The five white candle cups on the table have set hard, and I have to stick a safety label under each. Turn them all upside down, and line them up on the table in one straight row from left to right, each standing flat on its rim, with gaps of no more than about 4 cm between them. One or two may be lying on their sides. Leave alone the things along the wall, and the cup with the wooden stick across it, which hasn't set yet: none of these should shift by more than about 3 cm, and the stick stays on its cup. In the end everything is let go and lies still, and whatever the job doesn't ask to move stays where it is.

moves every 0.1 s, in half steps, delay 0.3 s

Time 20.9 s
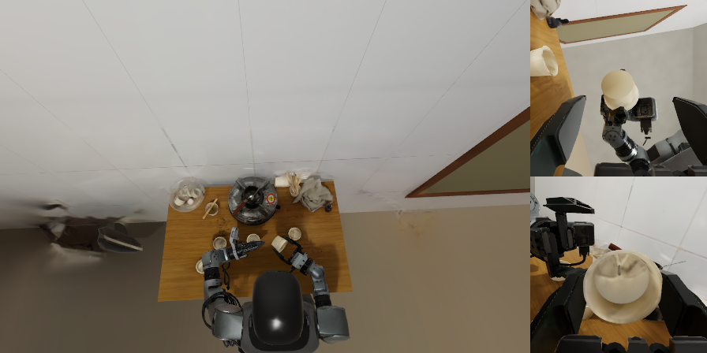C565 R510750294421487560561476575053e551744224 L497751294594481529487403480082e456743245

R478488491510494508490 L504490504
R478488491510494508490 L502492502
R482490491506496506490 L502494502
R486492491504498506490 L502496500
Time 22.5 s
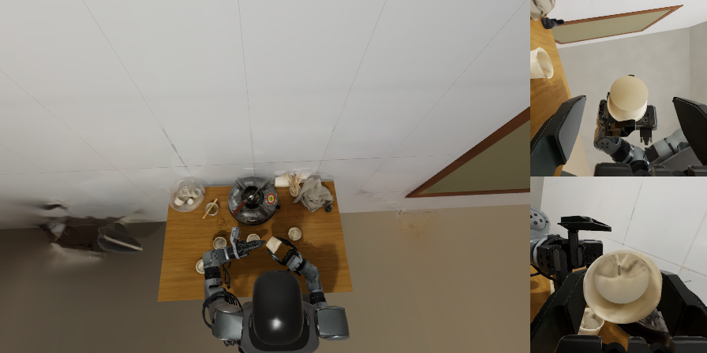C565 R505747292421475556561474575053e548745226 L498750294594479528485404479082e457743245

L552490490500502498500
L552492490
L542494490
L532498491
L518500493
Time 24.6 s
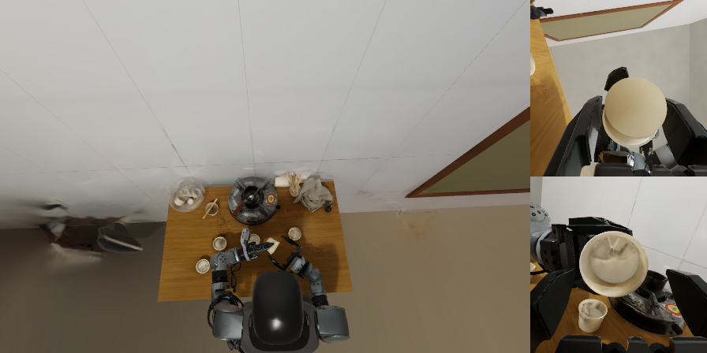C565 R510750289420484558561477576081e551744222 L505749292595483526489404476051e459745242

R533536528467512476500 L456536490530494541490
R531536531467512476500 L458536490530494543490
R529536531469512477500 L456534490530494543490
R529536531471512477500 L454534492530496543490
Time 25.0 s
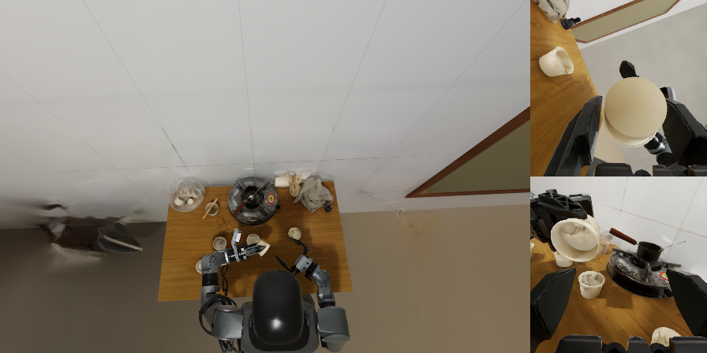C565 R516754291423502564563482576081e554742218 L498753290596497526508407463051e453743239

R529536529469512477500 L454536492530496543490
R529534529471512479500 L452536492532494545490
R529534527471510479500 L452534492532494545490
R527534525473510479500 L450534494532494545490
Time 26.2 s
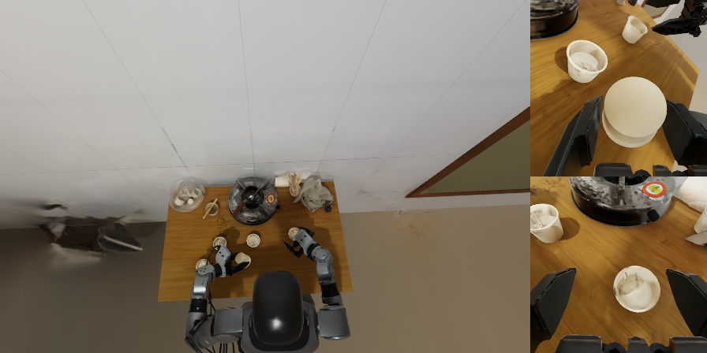C565 R526771306444558559571496570081e557743234 L478771281580544541559457432051e445737218

R514510511490504492500 L468534503524496537490
R512508507494502494500 L476534501519498531490
R508502506 L478528499515498525490
R508500506498502496500 L482524499509498518490
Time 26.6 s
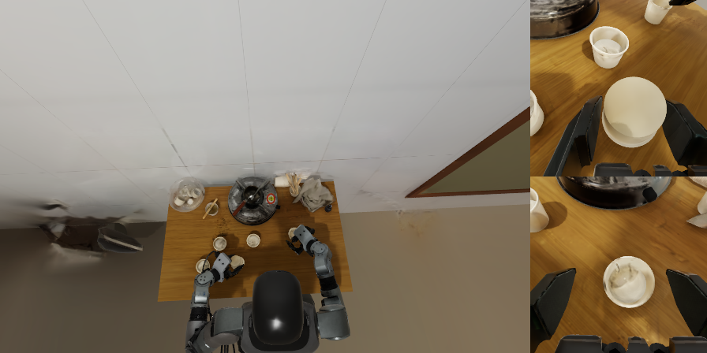C565 R528775308450567555573498568081e557743239 L472776280567553552568484428051e446736213

R508498508 L486522499505498512490
R508498508 L488520497504498510490
R506498508 L488520497502500510490
R506496508500500496500 L488518499504500510490
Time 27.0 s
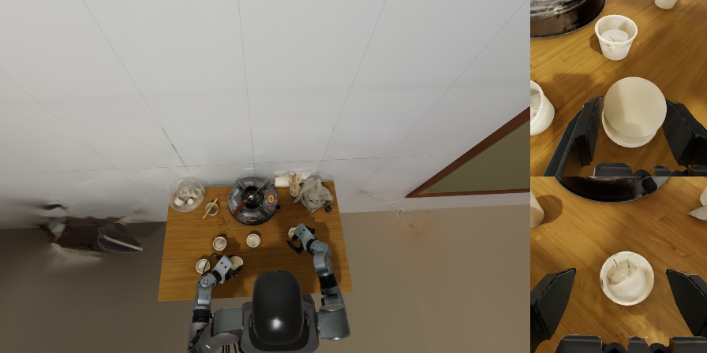C565 R529776308452570553574499568081e557742240 L471780280562555556569496428051e448737211

R506496508 L488520499502498508490
R506496506 L488512501504498508490
R506496506 L488508499502500508490
R504494506 L488504499502500508490
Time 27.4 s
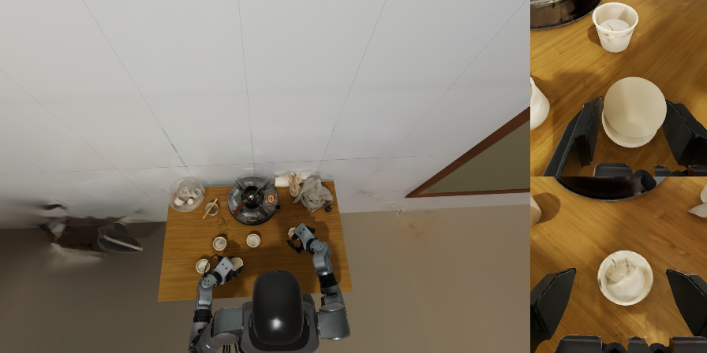C565 R529776308453571552574499567081e557742241 L470783280561556556569497428051e449737211

R504496506 L488504499502500506490
R504498504 L488502501502500506490
L488502501502500506490
L490500502502498506490
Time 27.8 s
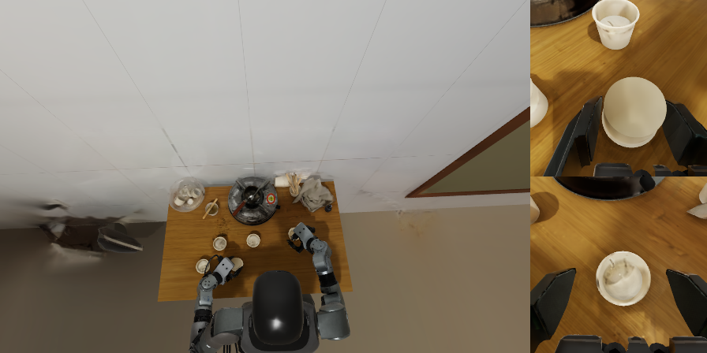C565 R530776309453571552574499568081e557742242 L470784280560557556570498428051e449738212

L492500502
L496498502
hold
hold
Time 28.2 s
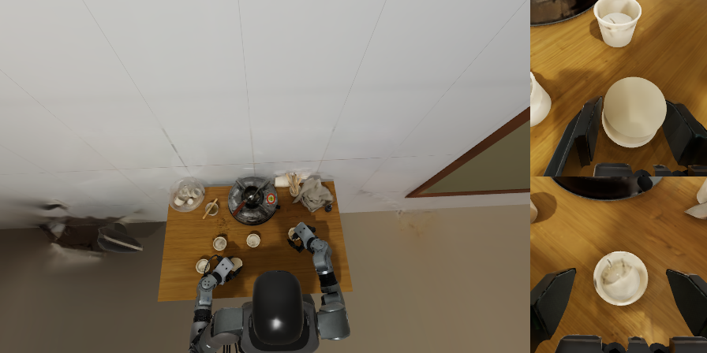C565 R530776309454571552574498567081e557742242 L469784280559557557570500428051e449738212

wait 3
R496514504 L500508500
R494528508 L502512500
R490538510 L502514500
R488540509 L506508500
R488534507 L506504502500502498518
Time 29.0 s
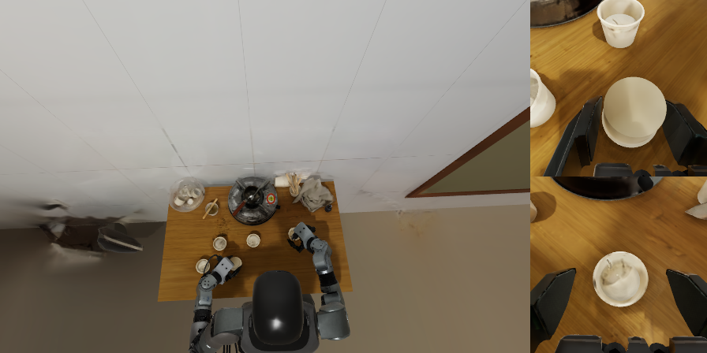C565 R530777310454571552574498568081e557742242 L469785280558558557570500429051e449738212

R490526506 L506502502500502498518
R492516504 L504502500500502498514
R492510502 L504502500
R492504500500502502460 L502490496
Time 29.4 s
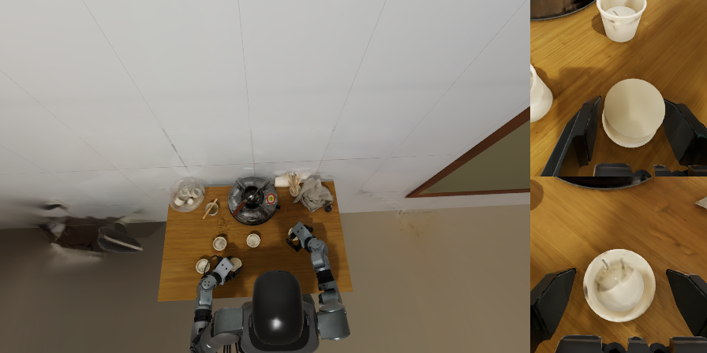C565 R529783311455572553574497567081e555742243 L469786280558558557570500429060e449738212

R494500500500502502460 L500478494502502498500
R494498500500500502460 L496448492512504493500
R496500500500500502474 L490428492521502485500
R496500500500500502474 L500420498531504479515
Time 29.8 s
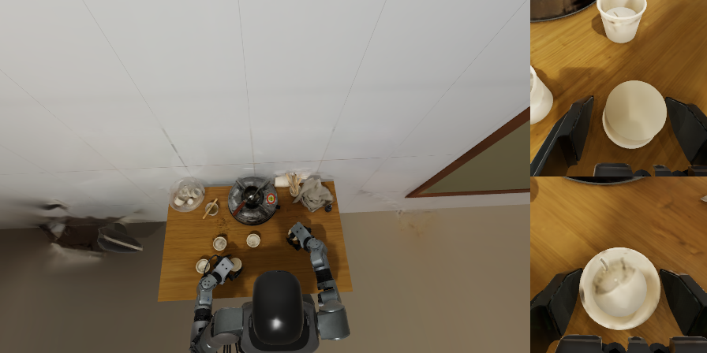C565 R528785312455572553574497567061e555742244 L469786280558558557570501428067e449738212

R496500500500500502474 L508424504535504478515
R498488500 L516434509535506478509
R498478498498500504490 L518446507531504477500
R492450496491498514490 L520452509531504477500
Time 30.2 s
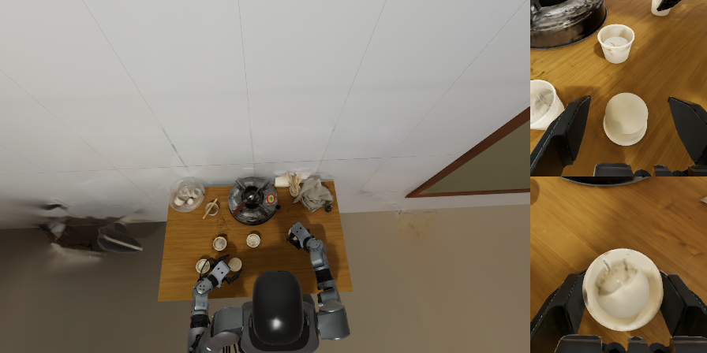C565 R528785312454572553574498567053e555742244 L469774279565543563568505427080e449736208

R488432491483496523490 L522452511531504479500
R478428489479496531490 L520454509531504479500
R471438483474496535490 L522456507529506479500
R465452478472496537490 L522460507527506479500
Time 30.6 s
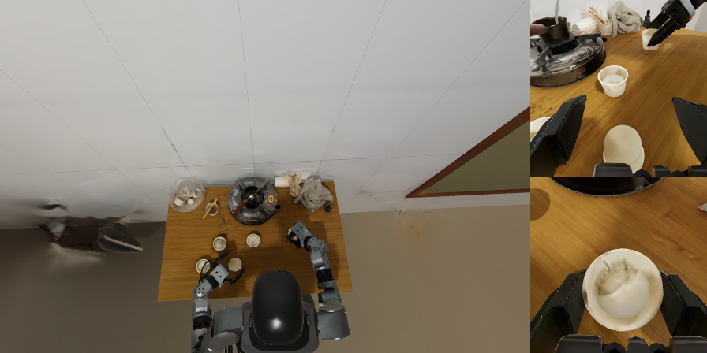C565 R527778311449571549573505568053e555742245 L473765280571523567566510426081e452737208

R465458478472494537490 L522462505525506481500
R463462478472494537475 L522462505525504481500
R463462478472494539475 L520462505525504481500
R463464478472496539475 L520464505525504481500
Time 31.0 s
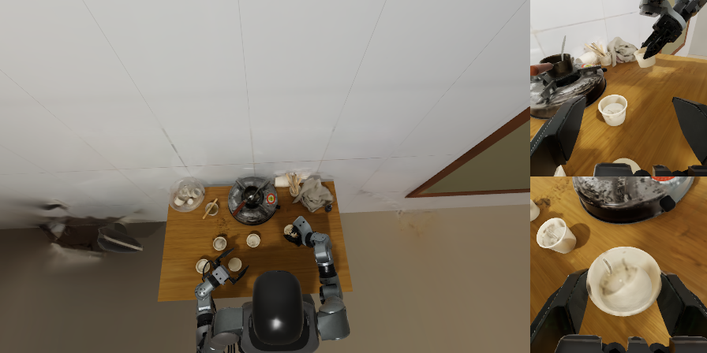C565 R521768309434565538567530568052e556740249 L477759282575504566565515426081e455740210

R461464476472496539490 L518466505523504483500
R461462478472494539490 L518468505521504483500
R461460478472494537490 L518470505521504485500
R461460478472494537490 L518470503521504485500
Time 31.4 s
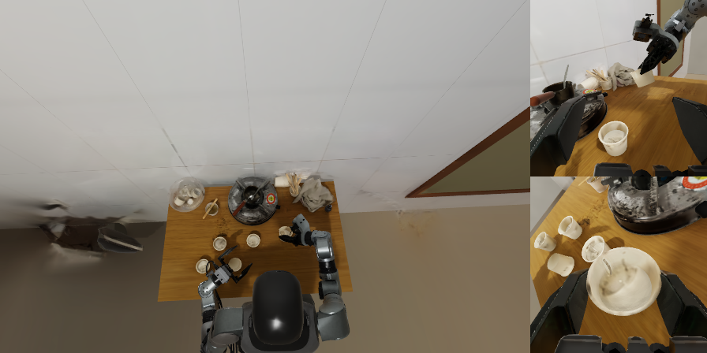C565 R515762305419553526556554563052e555739253 L480752283576487564565519427081e458743213

R459460476470494539490 L518472503519504485500
R461460478470494539490 L516474503519504485500
R461458478472494539490 L516474503517504487500
R461458480472494539490 L514478503515504489500
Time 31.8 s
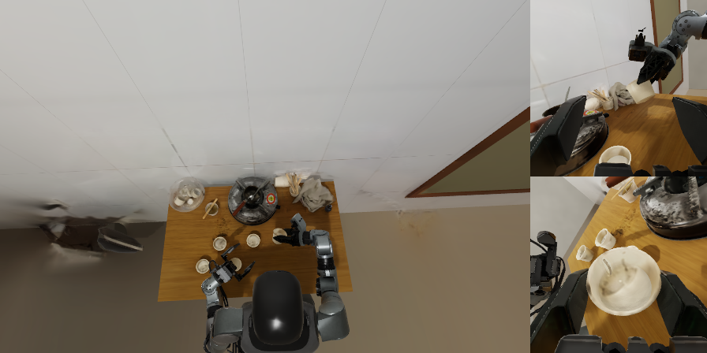C565 R509756303410540518543571556052e552738255 L483748284576475560565523428081e460745215

R461458478472494539490 L512480501513504489500
R461458478472492539490 L510484502510504490500
R463458480474492537490e490498504 L508486500508502492500
R475470487483494527490e500498504 L508492500506502494500
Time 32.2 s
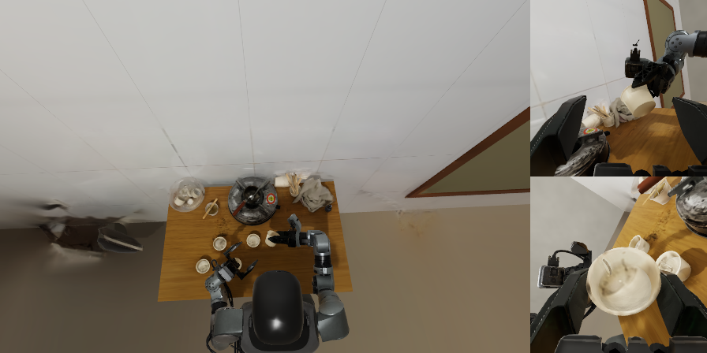C565 R501749299402519509521588543052e549738256 L485744285575463555565526429081e463746218

R479472487485496523490 L506492500504502494500
R479474487485496521490 L506494500504502494500
R479476487485496521490 L506494500504502496500
R482480489487496519490 L506494500e490498506
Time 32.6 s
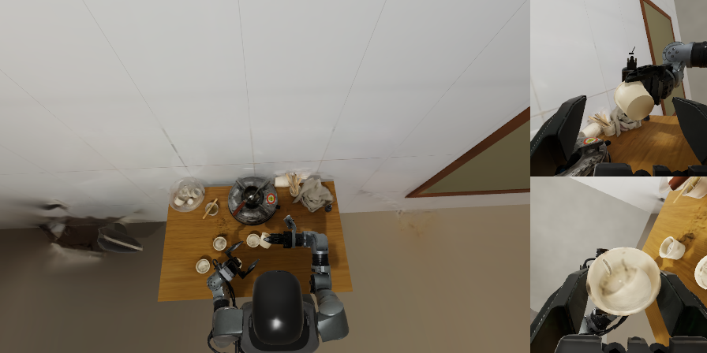C565 R497744297400504506506594533052e547738256 L486742285574459553566527429081e463747220

R484482491489496516490 L506494500e488498505
R486482491491496514490 L504496500502502496500
R488482491491496514490 L504496500502500494500
R488482491491496514490 L502498500
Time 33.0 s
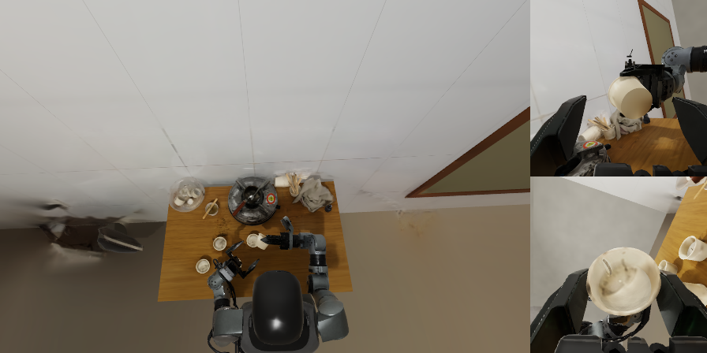C565 R494741295400493504495597525052e545738256 L487741285574458552565528429081e463747220

R486484491491496514490 L504496500
R490486494496496510490e506500502 L504496500
R492488496498496508490e508500502 L502498502
R494490496500496506490
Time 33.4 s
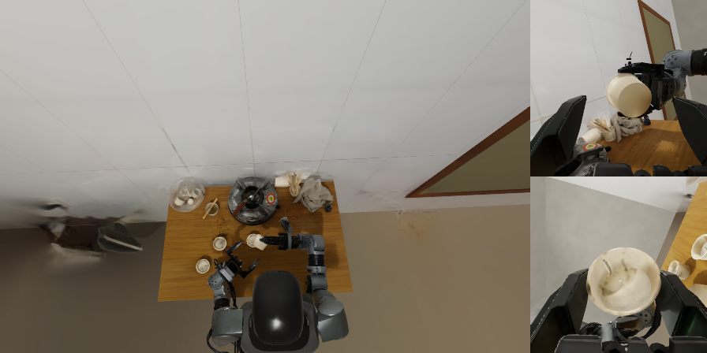C565 R493740295401489504490597521052e544738256 L487741285573456552566527430081e463747221

R492494494
R494496494
R496496496
R496496498
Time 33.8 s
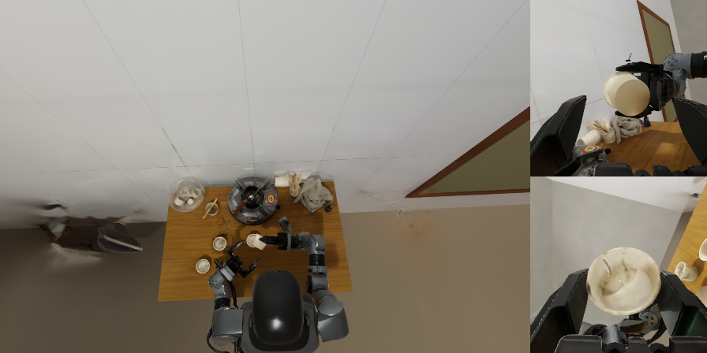C565 R492738294401485504486597520052e544738256 L487741285573455551566527430081e463747221

hold
hold
hold
hold
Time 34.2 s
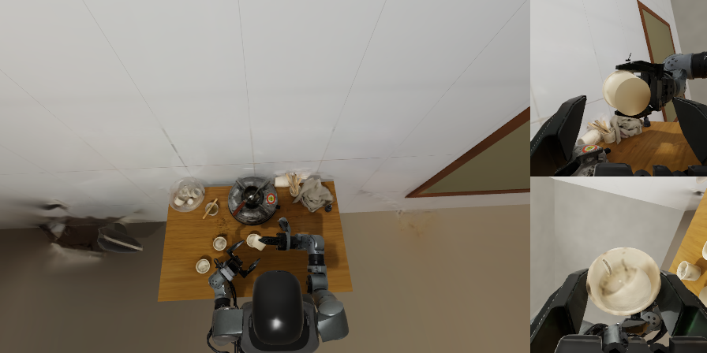C565 R492738294401484503485597519052e544738256 L487741285573455551566527430081e463747221

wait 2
L514496511502498496500
L527492521504494494500
L537490532506492494500
L541492532506492496500
L535494526506494498500
L527498519504496500500
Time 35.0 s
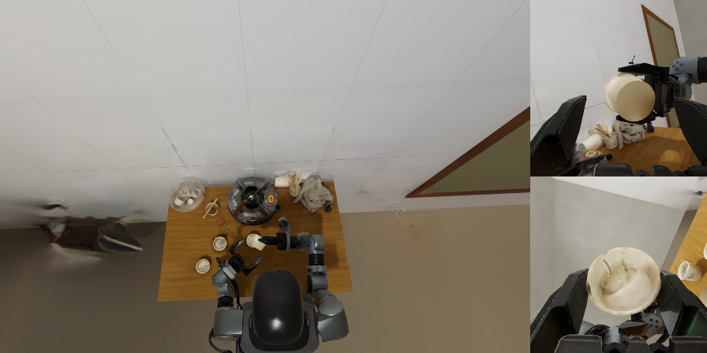C565 R491738294401484503485597520052e544738256 L490739288569451553569525433081e466748223

L517500513
L512500509500498500500
L508500502500498500460
Re512500499 L504500500500500500460
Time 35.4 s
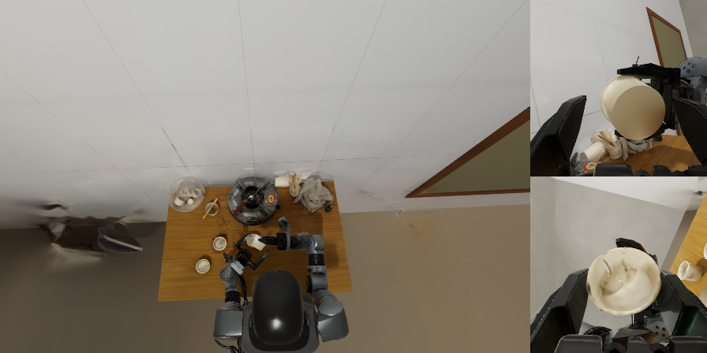C565 R491738294401484503485597520052e544738256 L495738292567448553572526435081e470749227

Re510500498 L504500500502500502460
L506502498500502502474
L506502498500502502474
L506502498500504502474
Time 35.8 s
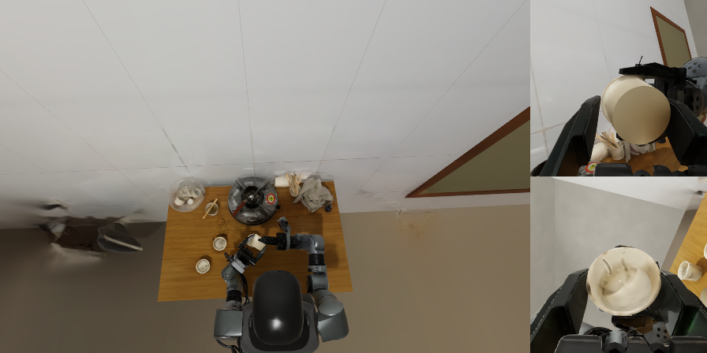C565 R491738294401484502485597520052e545738256 L495738293565448555573525437054e471749227

R502502498500500498514 L504502498
R504502500500500498513 L504502498
R506500502500500500528 L498502494500502502490
R510502502498500500519 L484500493498496502490
